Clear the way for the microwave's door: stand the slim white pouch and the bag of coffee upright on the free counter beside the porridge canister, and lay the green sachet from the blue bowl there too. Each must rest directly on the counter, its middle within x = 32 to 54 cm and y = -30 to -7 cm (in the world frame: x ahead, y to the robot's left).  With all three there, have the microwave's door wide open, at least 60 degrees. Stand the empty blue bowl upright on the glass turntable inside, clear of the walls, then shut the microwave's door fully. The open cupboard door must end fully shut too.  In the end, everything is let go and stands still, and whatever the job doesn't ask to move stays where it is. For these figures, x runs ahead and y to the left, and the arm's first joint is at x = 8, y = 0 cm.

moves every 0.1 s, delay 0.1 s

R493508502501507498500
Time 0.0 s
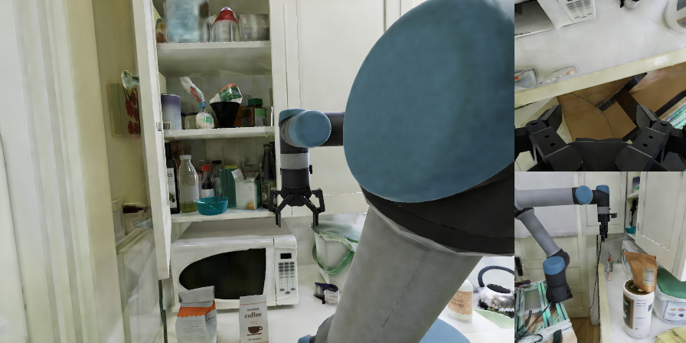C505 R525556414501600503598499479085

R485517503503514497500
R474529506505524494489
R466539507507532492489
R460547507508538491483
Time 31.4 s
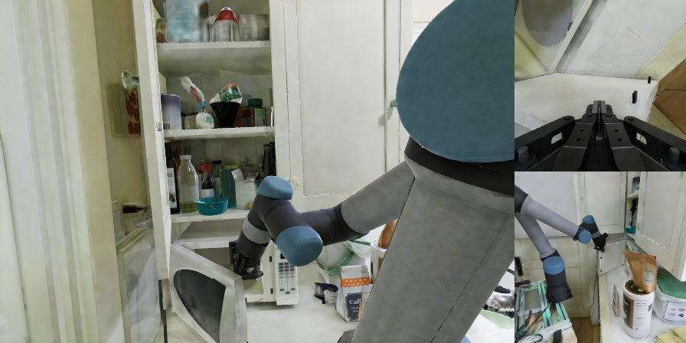C505 R480588409462587531554548431001

R437499445469532517499
R439498453471530514499
R447498463475524511499
R455497471480520509499
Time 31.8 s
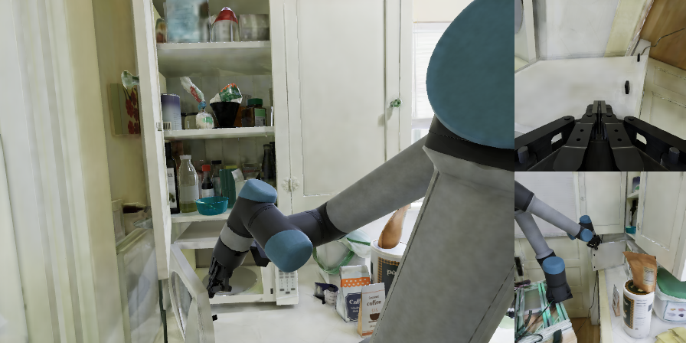C505 R463589393455587519521531407001

R468497482486514506499
R479497490492508504499
R488497495496504502499
R493497499498502501499
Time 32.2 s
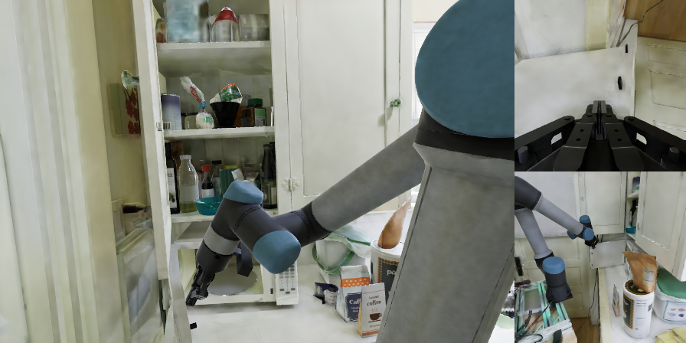C505 R456589389453587514510521403001

R495497500
R497497501
R498497501
R499498501
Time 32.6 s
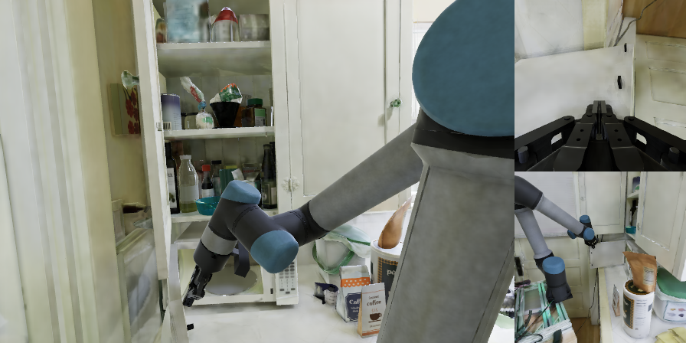C505 R455588389452587514509521403001

hold
hold
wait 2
R514492509
R527483518
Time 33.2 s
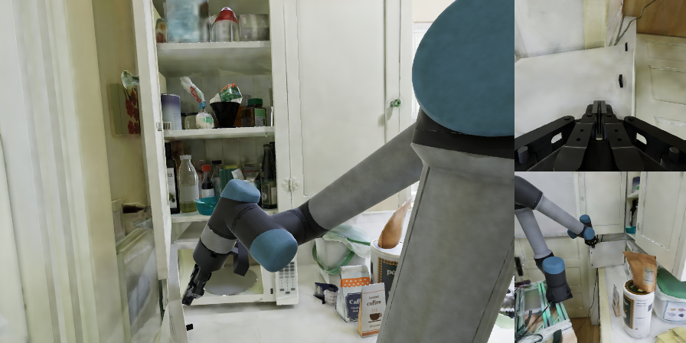C505 R455588389452587514509521403001

R536468535501508504514
R541456549501516508500
R533448560503530515507
R524443567504541520507
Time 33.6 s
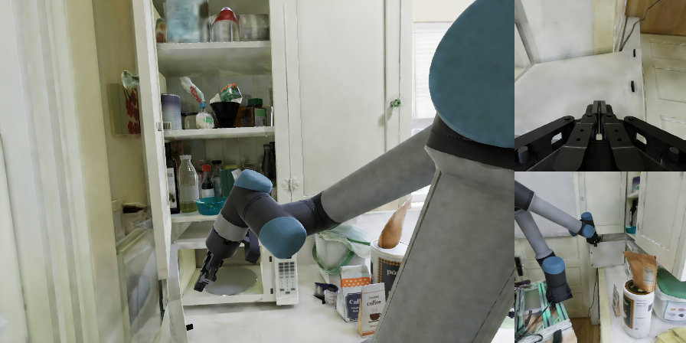C505 R464580398450585519500521402009

R516442569505549524504
R511442569505554527500
R509443568505557528507
R508444568505558529509
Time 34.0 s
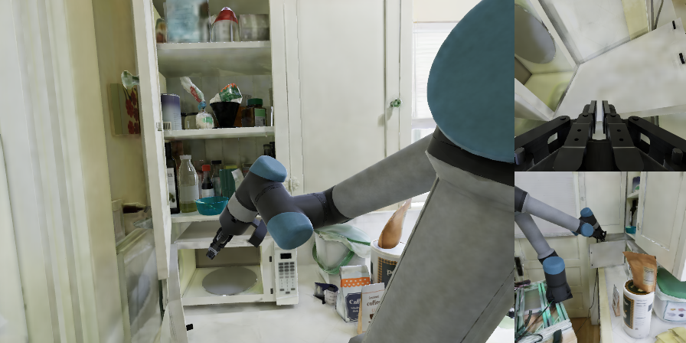C505 R467566415448573544457522412011

R507443567505558529511
R506443567506558530509
R506442567506558530511
R506442567506557530510
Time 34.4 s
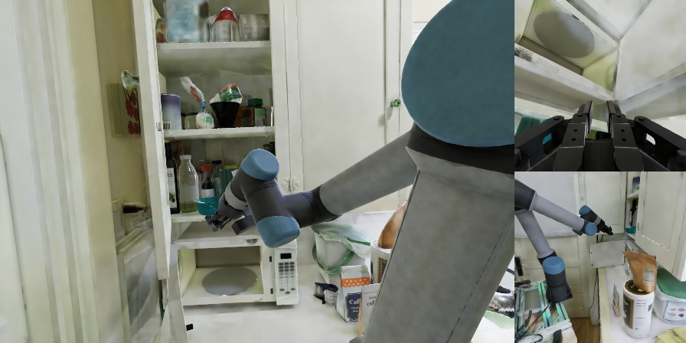C505 R469553431461560570417510445020

R505446562506553527510
R505449558506549525508
R504458547505539520507
R503466538504532516505
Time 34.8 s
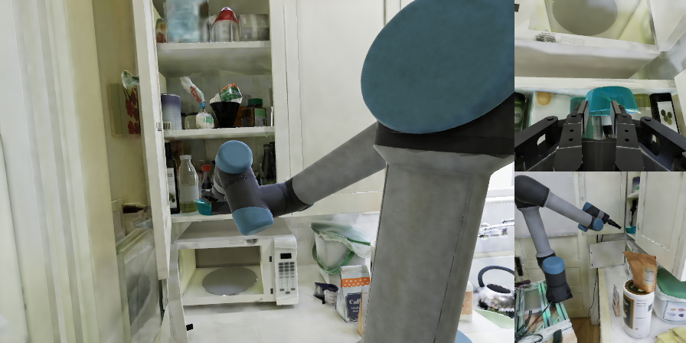C505 R471540446483550585401492485029

R502477526503521511500
R501486516502513506500
R501493508501507503500
R500497504500503502500
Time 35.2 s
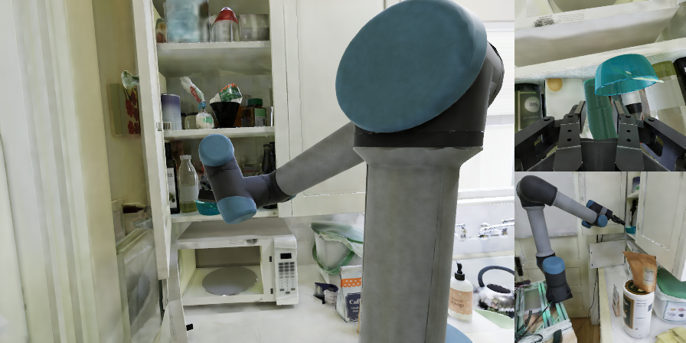C505 R472534452494546588401483502032

hold
hold
hold
hold
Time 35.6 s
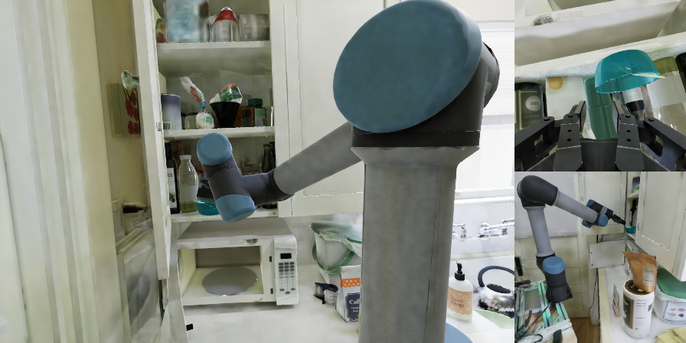C505 R471534453494546588402483503032

hold
R501503514
R501506529
R501508545
R501510556
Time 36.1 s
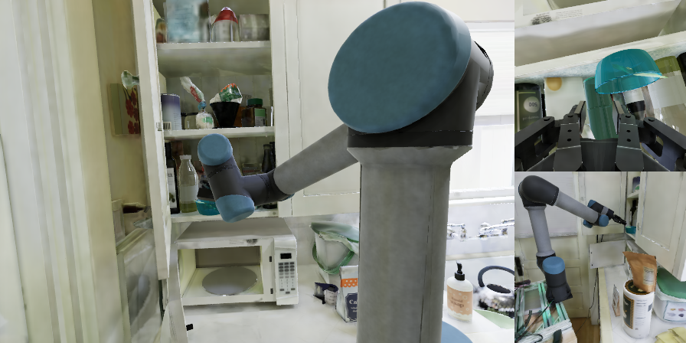C505 R471535457494547588402482503032

R501514556
R500519553
R499523539
R498526526
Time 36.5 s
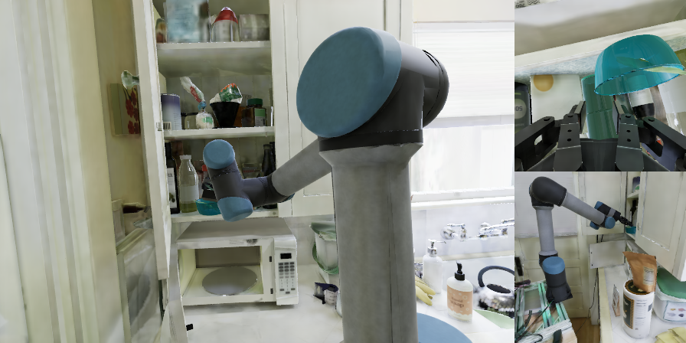C505 R472539470494547588402482503032

R497527515
R496528508
R497522504
R499515501
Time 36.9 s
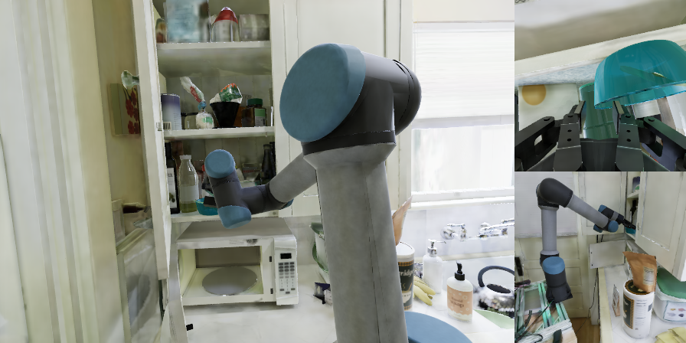C505 R471545473494546588402482503032

R500509500500500499468
R501504499500500499468
R501502499500500499468
R501501499
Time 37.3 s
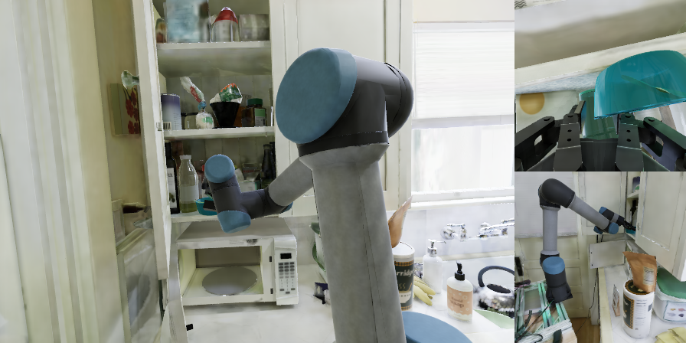C505 R471546474494546588402482503022

R501502498500500499478
R501502498500500499491
R501502498500500499493
R500502498500500499493
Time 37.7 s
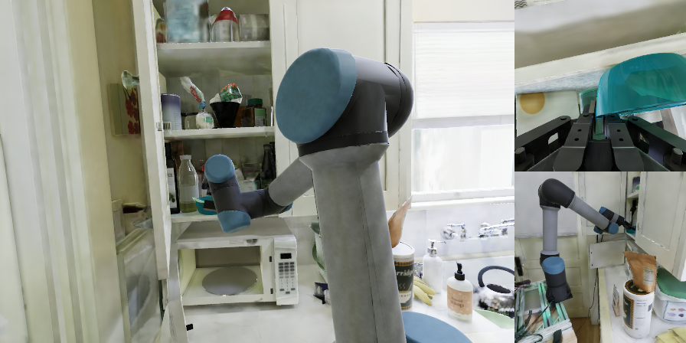C505 R471546474494546588402482503007

R500502499500500500493
R500502499
hold
hold
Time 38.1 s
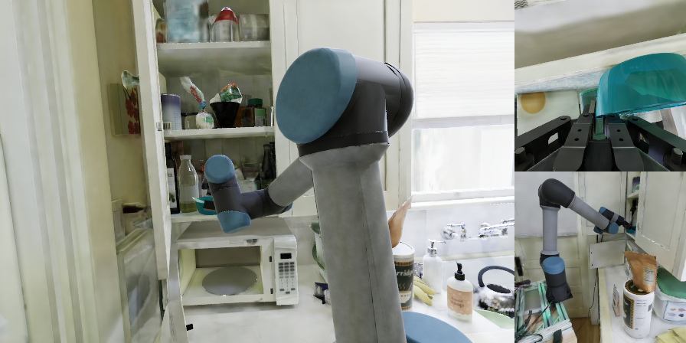C505 R471546473494546589402482503007

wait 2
R501489495
R502477491
R508477466500501500493
R514478442
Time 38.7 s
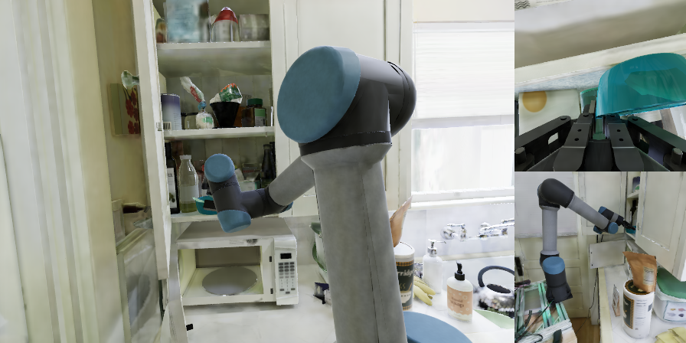C505 R471544472495547588402483503007

R522487421500503500493
R529495407500505500493
R544515415500510499493
R557532426500515498493
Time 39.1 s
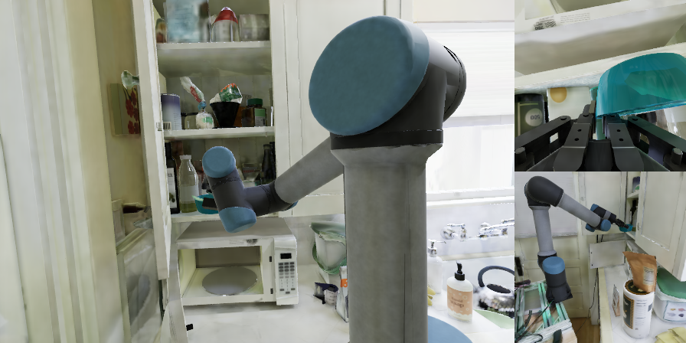C505 R476542453498547588402483506007

R568549443500519497493
R576560456500523496493
R580567466499524495493
R582571472499524494493
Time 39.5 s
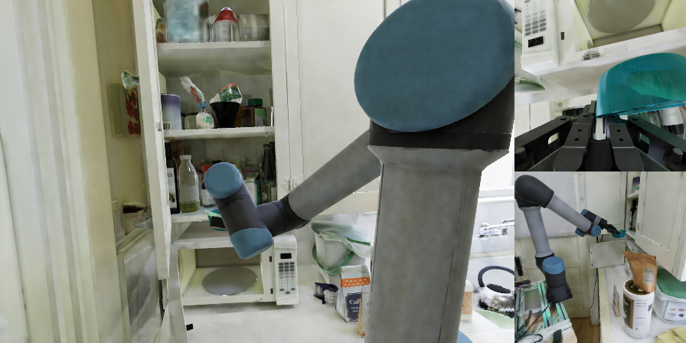C505 R490553440511547588403486520007

R583573477498523493493
R583575481497522491493
R583577486495521489493
R582579489494520487493
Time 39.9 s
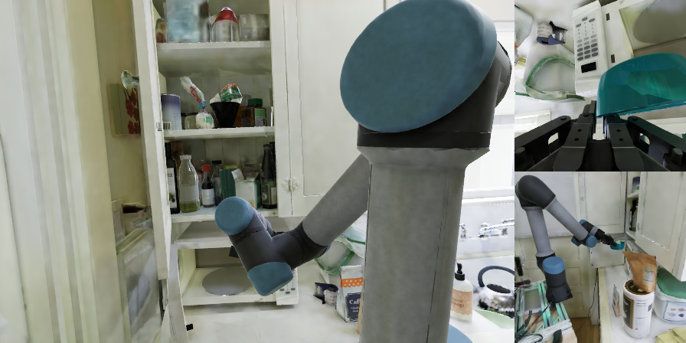C505 R512573433533548582409494540007

R582580493492518485493
R581581495490517484493
R580581497489515482493
R579581499487514481493
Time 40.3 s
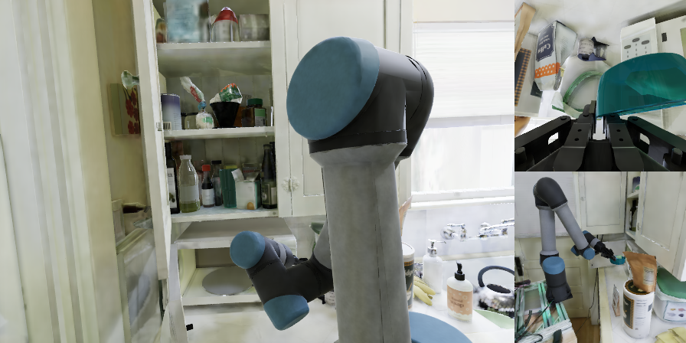C505 R531593432550548572416509553007

R571574502483508477493
R564567505479502474493
R550554509475495472493
R538542512472490470493
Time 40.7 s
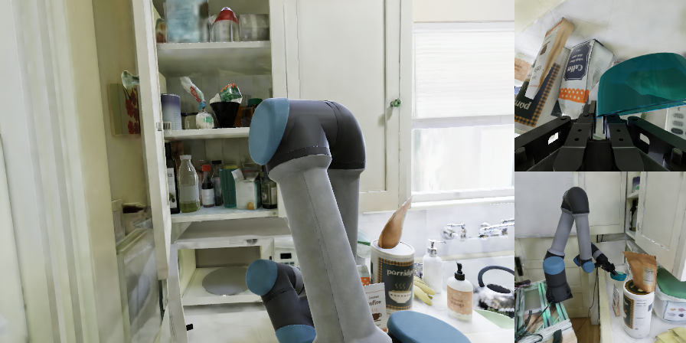C505 R547611432563547562423533554007

R524527515470485469493
R514515519468481467493
R506506521467479466493
R501501523466477465493
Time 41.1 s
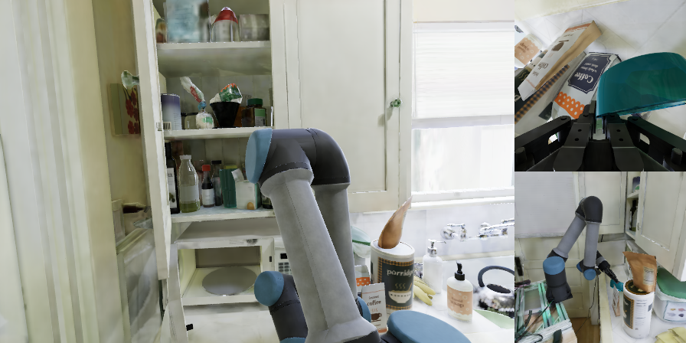C505 R553617435567545558430564531007

R496499524466477464493
R492498525466477464493
R489499525466477464493
R486500524466477464493
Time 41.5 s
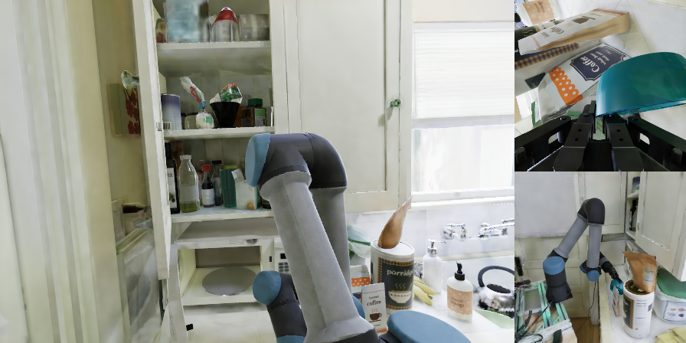C505 R552617440569543559447585500007

R483503523465478463493
R481506522465478462493
R479509520465479462493
R478512519466479462493
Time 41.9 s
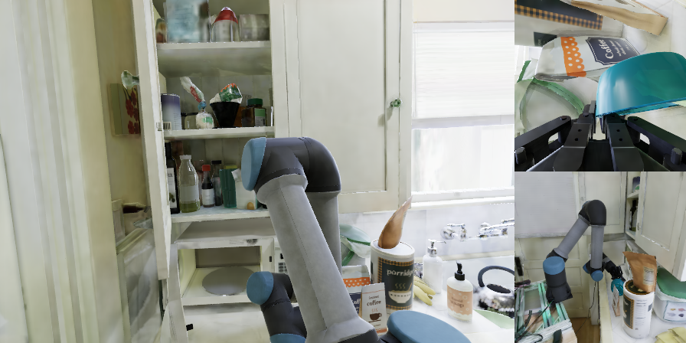C505 R548618445570539560482591462007

R478517517466480462493
R478520515465481461493
R480522513467482463493
R481523511468484465493
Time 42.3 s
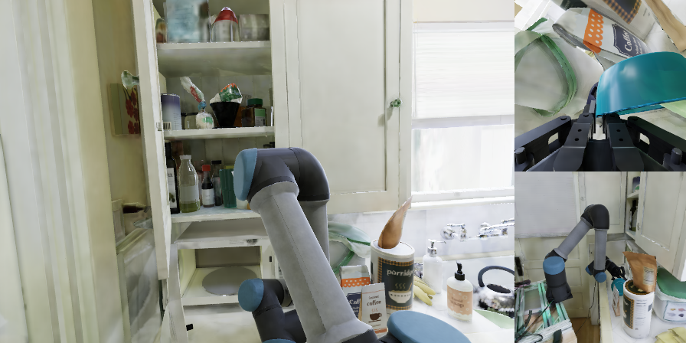C505 R543622449572534561518575437007

R484520509474487471493
R486517507479489477493
R490511506486493484493
R494507504491495491493
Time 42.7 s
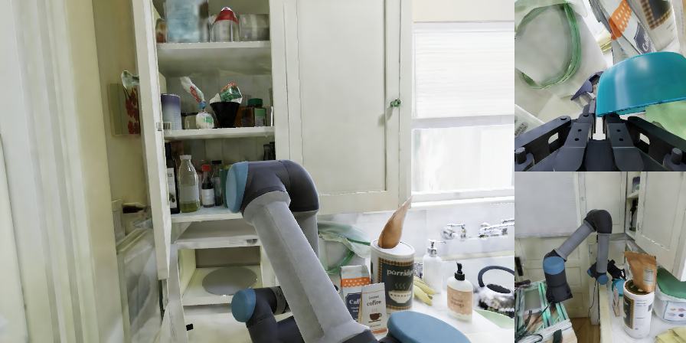C505 R540626451573531561540553425007

R496504503496498495493
R498502503
R499501502
R499500502
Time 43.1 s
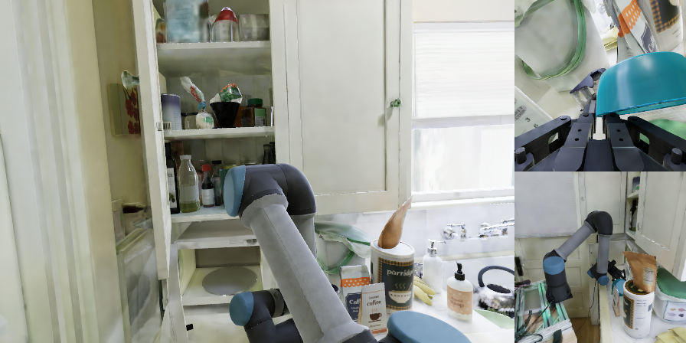C505 R539627451573530561544548424007

R499500502
hold
hold
hold
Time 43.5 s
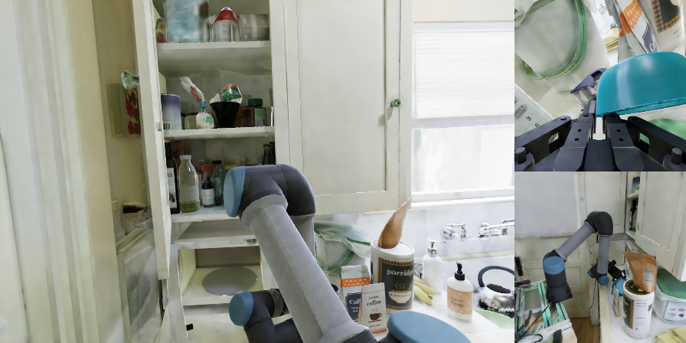C505 R539627451573530561544548424007

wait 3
R501489497506503507493
R501478494513506514493
R500463491523510524493
R498451489530514533493
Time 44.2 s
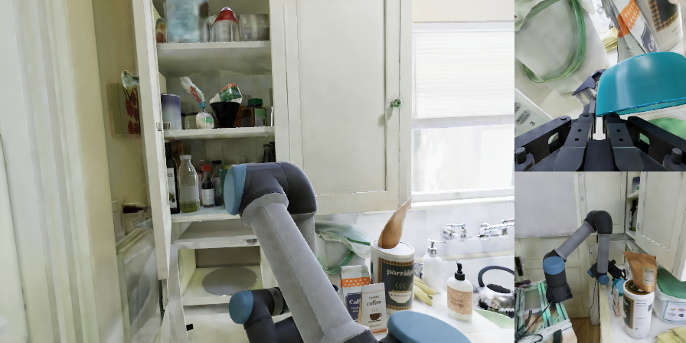C505 R539624451573531561538556427007

R487451486534514541493
R477455482536513546493
R467462479536511549493
R460467477536509551493
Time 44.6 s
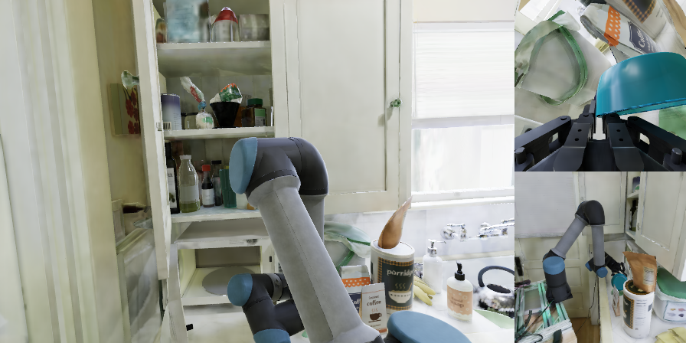C505 R535613448569536563507583445007

R456470477536508552493
R454472477536507552493
R452477480534508553493
R450482483532508554493
